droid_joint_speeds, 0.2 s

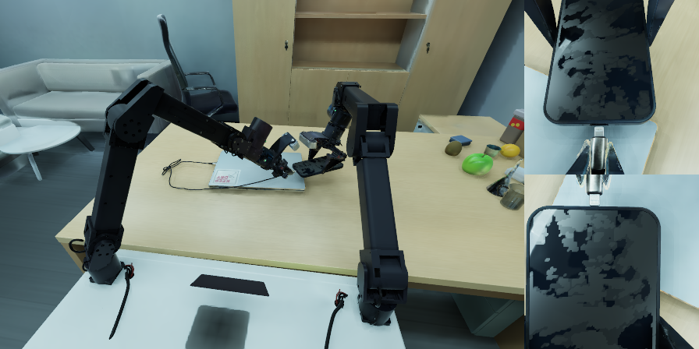R joints 6 142 139 -95 -22 -115, 434 -192 69, -21 34 -92, 86 50 -1, 81. L joints -43 117 78 0 12 13, 382 -101 67, 38 -68 -63, -87 -50 1, 10. Camera -282 -110 532, 80 12 -59, 15 -99 0

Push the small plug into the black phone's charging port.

[0.00, 0.00, 0.00, 0.00, 0.00, 0.00, 0.54, -0.01, 0.04, 0.07, -0.03, -0.01, -0.01, 1.00]
